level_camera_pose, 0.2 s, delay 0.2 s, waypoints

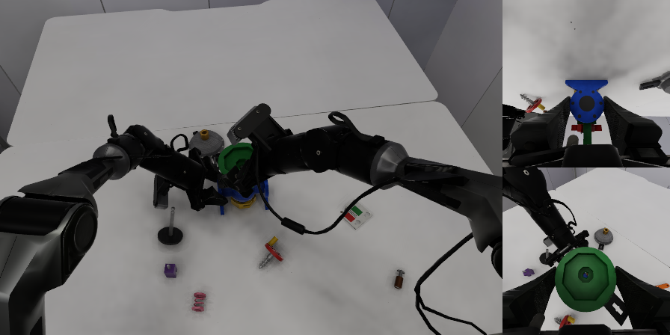R -14 520 405, -56 71 43, 60 0 80, 92. L -69 643 425, 64 77 8, -13 0 99, 52. Camera 688, 0 80 60, 100 0 0
R496630351444571543560500580092 L483661356564577508487500599052

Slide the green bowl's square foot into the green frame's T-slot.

R496630353444571543561499580051 L483661356564576510486499599011
